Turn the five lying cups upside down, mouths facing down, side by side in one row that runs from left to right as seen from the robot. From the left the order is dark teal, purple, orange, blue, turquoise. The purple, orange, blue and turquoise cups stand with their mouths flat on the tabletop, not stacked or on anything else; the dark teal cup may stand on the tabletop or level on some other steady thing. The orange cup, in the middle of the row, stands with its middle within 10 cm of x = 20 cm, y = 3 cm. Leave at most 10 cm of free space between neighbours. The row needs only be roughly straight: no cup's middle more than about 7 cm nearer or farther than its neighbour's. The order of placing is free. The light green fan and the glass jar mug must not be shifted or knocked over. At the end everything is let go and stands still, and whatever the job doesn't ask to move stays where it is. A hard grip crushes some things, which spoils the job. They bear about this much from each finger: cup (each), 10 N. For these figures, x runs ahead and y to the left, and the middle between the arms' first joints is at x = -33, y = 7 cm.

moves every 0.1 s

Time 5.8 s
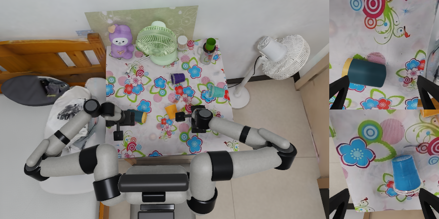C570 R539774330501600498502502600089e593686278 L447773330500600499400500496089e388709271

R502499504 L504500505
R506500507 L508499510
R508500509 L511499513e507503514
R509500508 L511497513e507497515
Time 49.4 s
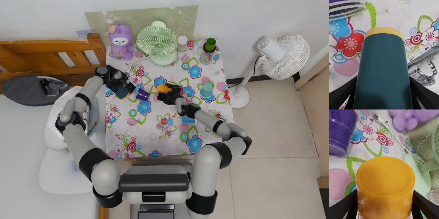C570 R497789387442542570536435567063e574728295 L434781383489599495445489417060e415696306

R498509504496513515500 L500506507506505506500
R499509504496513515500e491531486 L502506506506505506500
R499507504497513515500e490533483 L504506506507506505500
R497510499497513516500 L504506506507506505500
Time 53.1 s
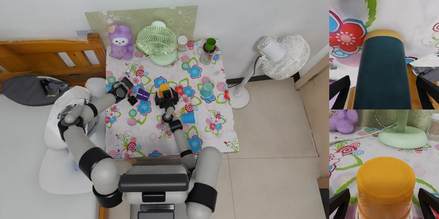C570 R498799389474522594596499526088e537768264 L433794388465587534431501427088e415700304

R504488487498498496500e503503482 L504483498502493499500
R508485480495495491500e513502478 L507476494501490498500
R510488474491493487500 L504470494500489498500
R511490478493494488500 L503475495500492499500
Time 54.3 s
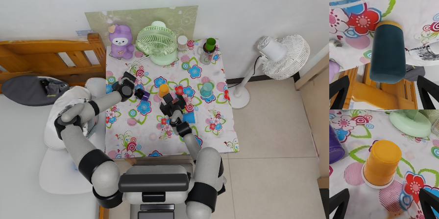C570 R505790372470550581586476546089e555765256 L440778384460587528451506413089e415694304

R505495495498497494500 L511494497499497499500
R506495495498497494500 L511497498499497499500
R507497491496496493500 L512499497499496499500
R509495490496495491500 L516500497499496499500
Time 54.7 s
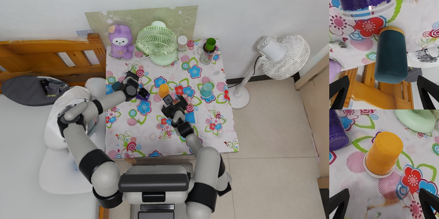C570 R508789368471557577581472552089e561763257 L445777384460588527454506411089e417695305

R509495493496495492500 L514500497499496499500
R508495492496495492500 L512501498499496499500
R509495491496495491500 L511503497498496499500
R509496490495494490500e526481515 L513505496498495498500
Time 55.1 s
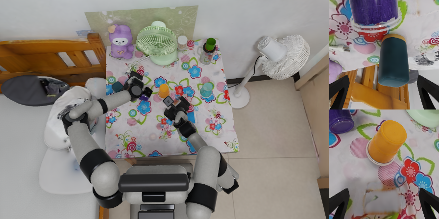C570 R511788364473566570573467560089e568758260 L450778384460588525459507409089e420696308

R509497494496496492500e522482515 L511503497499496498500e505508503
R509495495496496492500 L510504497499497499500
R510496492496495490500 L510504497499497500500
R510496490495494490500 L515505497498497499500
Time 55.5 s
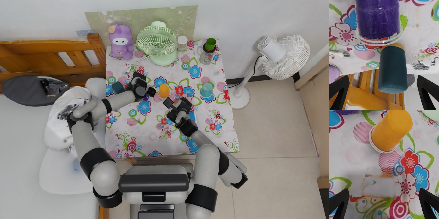C570 R514788360476572565566463565089e575752265 L454780383460589522463507407089e423699309

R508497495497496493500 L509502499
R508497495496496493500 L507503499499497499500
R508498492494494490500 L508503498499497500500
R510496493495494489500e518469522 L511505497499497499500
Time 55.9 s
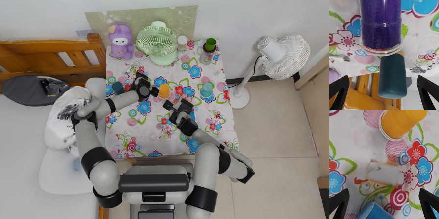C570 R516788355481581556555462574089e581744270 L458781383461590520466506406089e426701310

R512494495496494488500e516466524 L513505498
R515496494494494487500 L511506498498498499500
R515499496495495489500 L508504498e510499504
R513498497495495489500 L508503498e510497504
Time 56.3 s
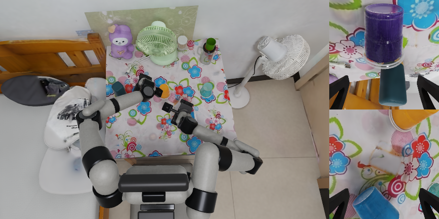C570 R519787351488587548542461582089e585733278 L462784382462591518468505405089e429703312

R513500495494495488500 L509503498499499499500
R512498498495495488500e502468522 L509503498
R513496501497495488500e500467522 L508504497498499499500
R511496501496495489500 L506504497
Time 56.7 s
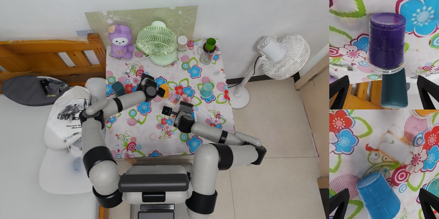C570 R522788348497592540530463588089e585723285 L465784382462591518468506405089e432703313

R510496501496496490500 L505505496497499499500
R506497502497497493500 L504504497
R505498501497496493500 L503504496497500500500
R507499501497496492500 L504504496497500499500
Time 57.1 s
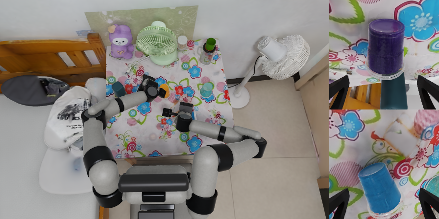C570 R525789346507594533519467592089e584715291 L467786382462591516468504405089e433704313

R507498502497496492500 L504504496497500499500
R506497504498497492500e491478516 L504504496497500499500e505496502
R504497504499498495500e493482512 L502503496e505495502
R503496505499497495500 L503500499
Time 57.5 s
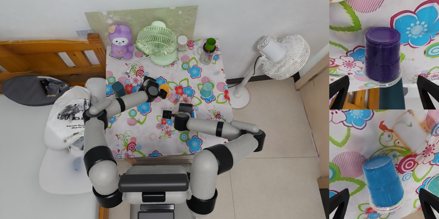C570 R527789344513595528513470595089e581709295 L468788380464592513469502405089e434704314

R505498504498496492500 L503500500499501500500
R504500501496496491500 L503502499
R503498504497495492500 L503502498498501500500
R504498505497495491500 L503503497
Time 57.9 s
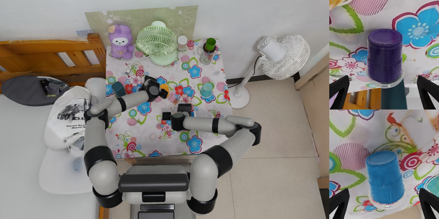C570 R528790343523595523503475597089e576703301 L469789381464592514468501405089e435704314

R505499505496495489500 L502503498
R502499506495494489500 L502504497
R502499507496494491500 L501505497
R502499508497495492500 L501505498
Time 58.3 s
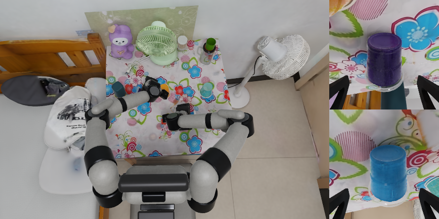C570 R530791343533593518494483598089e569698306 L470790381464592513468501405089e436705314

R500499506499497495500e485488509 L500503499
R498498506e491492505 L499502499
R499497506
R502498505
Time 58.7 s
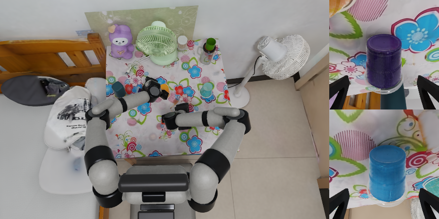C570 R529792343537591517491485598089e565695308 L470790380464593513468501405089e436705314

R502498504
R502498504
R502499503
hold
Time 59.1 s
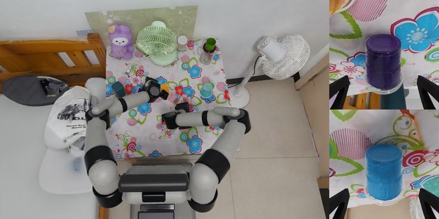C570 R530791345537591518490484598089e565695308 L470791380464592513468500405089e436705314

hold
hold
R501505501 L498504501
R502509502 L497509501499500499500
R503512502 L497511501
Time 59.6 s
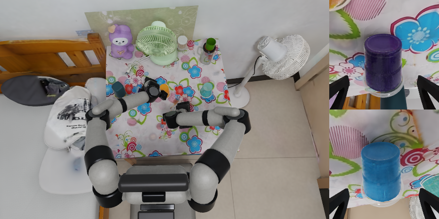C570 R531792346538591519491484598089e565695308 L469793380464592512467500406089e436706314

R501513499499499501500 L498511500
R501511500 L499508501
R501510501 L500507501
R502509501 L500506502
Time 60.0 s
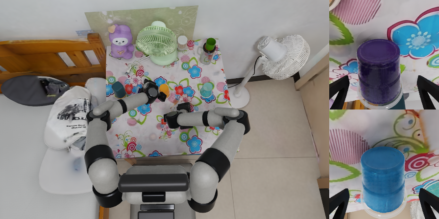C570 R532796346537591518491484598089e565697308 L467797380464593511467499405089e436708314

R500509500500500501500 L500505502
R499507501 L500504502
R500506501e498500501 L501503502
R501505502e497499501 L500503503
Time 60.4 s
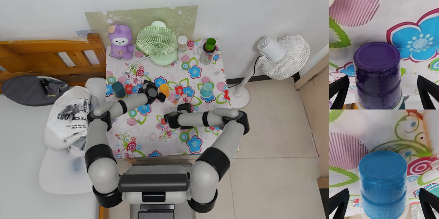C570 R533799346536591518491484598089e565699308 L466799380464593511467498405089e437710313

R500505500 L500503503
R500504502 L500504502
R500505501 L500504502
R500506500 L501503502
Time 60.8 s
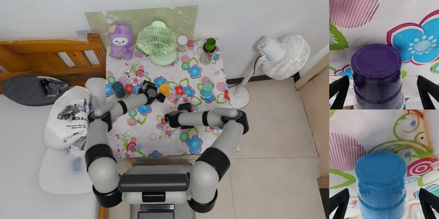C570 R533800347536591518491484598089e564699308 L466801380464593511467498405089e437711313

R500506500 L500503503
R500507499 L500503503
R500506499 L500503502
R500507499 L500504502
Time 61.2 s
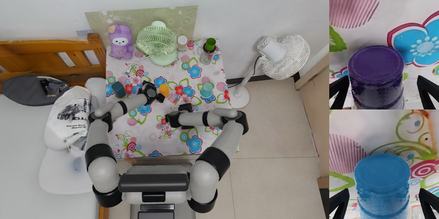C570 R534802347536591518491484598089e564700308 L465803381464593511467499405089e437712313

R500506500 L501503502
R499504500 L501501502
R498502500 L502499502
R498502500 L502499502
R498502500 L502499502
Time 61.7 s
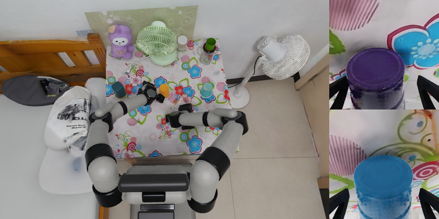C570 R534803347536591518491485598089e564701308 L465804381464593511467499405089e437712313

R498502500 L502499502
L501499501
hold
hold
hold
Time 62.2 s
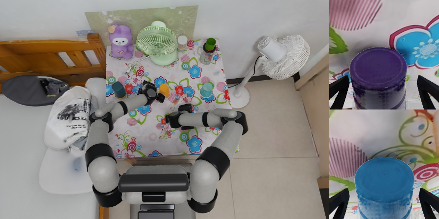C570 R534803347536592518491484598089e564701308 L465803381464593511467499405089e438712313

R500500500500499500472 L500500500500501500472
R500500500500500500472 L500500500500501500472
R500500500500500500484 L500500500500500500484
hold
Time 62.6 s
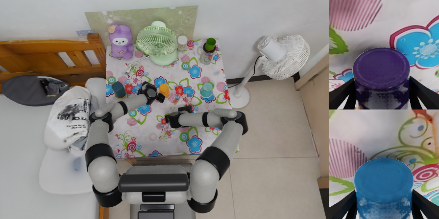C570 R534803347536592518491484598063e564701308 L465803381465593512467499406062e437712313

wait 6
R500494500 L500496500
R500488501501500501500 L500491500
R501482502503502503500 L501487499501498498500
R501478503504503505500 L500483500502496496500
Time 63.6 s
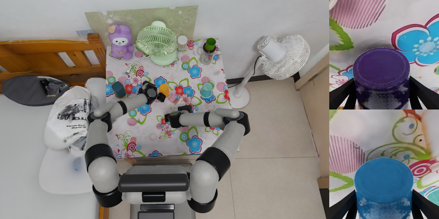C570 R533799348533592520491482598063e567699307 L467800381466593513467501405062e436711313

R503476505505506507500 L500483498503493493500
R503476507506507509500 L501482499505492490500
R504477507506507511500 L501481500506491488500
R504481505505507512500 L500482499506491488500
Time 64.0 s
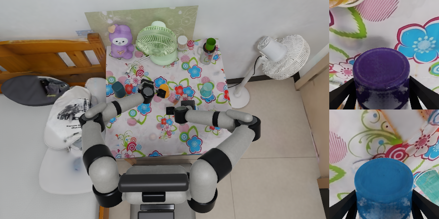C570 R534789352523593527503471596063e574695302 L468792381478596518479513403062e429709311

R503491500503504507500 L498491498503494493500
R502499497 L498500496500498498500
R499503494 L500504496
R497501496 L500502497
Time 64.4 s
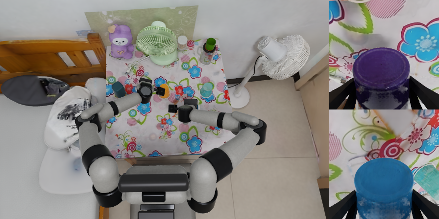C570 R535787353521593529507469595063e578695299 L468791381481596519482516403062e426709310

R497500497 L500501498
R497500497 L500501498
R498501497
R499501498
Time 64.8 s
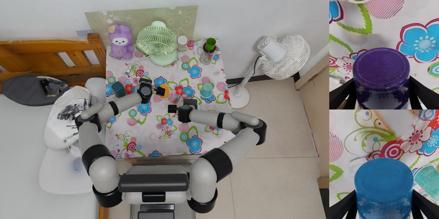C570 R535787352520594529507470595063e578695299 L468791381481596519483516403062e426709310

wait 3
R500492506503504506500 L502492500503495494500
R500483514506507512500 L505484500506491487500
R504480521509509514500 L504481500507490485500
R507483521509509513500 L502484499507490486500
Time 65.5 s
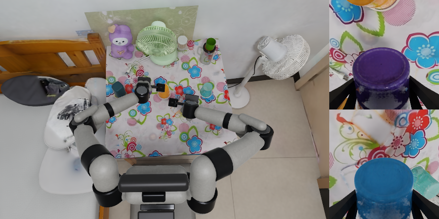C570 R533781358507593536520464591063e583696295 L470784382495596526497526404062e421710307

R503492514506507511500 L502490498505491488500
R502495513505506509500 L503492499504493490500
R501496513505505509500 L502492500504494491500
R501496510504503506500 L502494500503496494500
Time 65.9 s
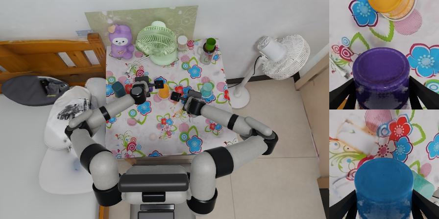C570 R533778363497591542532461587063e586698291 L472780382505594533510532406062e416714304

R503498510504504506500 L502495501503495493500
R500497514505505508500 L503494503504494491500
R501497516506506509500 L503492504505493490500
R503500509503504505500 L501498500502496494500
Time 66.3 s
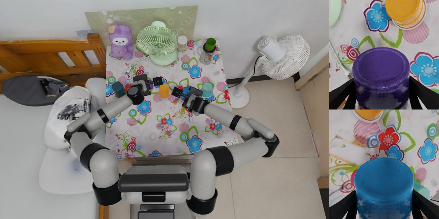C570 R532777368489587548541460582063e588701290 L473777383513591540522536409062e414719301

R503502509504504505500 L501504501503496494500
R502501514506505508500 L499507505504494492500
R503503516506506509500 L498509505504493490500
R505506515505507509500 L499512502504494489500
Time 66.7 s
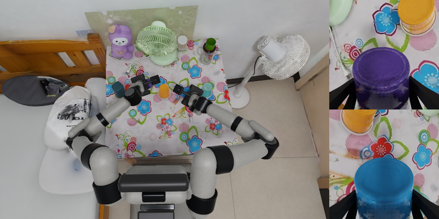C570 R530777372483582554548459577063e589703289 L472778386518587546533539414062e413726298

R504506515505507510500 L500512502506494489500
R503506513505506509500 L499513500505494490500
R504507513505507508500 L499514499504493490500
R503508514506507510500 L500512501505493489500
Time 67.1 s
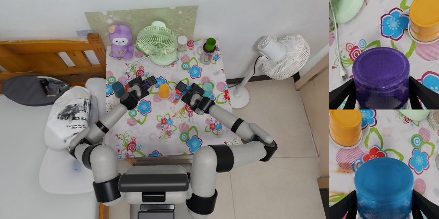C570 R531778378476574563562462569063e589709287 L470783387525579556548540422062e413737290

R503507512505506509500e500522494 L501510501505494490500
R501509510505506509500e499525493 L504510499505494489500
R499512509506507511500 L503508500506493487500
R497510507505505509500 L502507500505495490500
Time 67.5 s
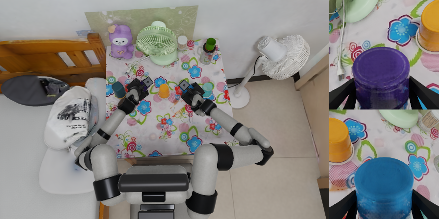C570 R530781382471565570572467561063e589718285 L469786388529570565561539431062e416747282

R501511508505506509500 L502510499505494489500
R502509512507508511500 L502508502507492486500
R502509507505506508500 L501507500504494490500
R500512504504506509500e494528489 L504510497504495490500
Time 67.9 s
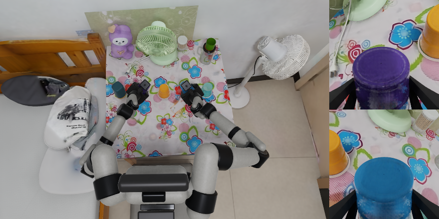C570 R530784385469555577581473552063e587725282 L469789388533561573572534439062e420754275

R501510509507508512500e490535486 L501507502508492487500
R499515506508508514500 L498509502508489484500
R497519502507508514500 L500517497506490484500
R502513502504506507500 L501511498503494490500
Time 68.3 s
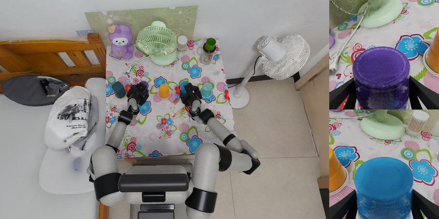C570 R528788387467542585589485542063e584737278 L469791389533546583583527452062e427761268

R502507505505505507500e487525488 L500507500504494491500
R502505507507506509500e482530485 L499504502507493489500
R499511501504505508500 L499505501505494490500
R495517496502504508500 L500511497503494490500
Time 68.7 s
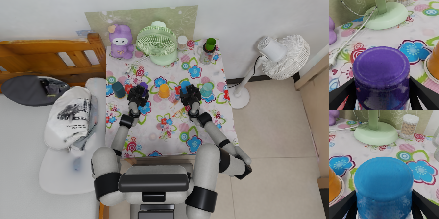C570 R529791389470531590594494533063e577747273 L468794389531535588590518461062e433764263

R500509502505505509500 L498505501506492489500
R501506504506505507500e479523488 L499504501505493490500
R500509501503503504500e480521488 L500508499503495491500
R498511499502502504500 L498505500504495492500
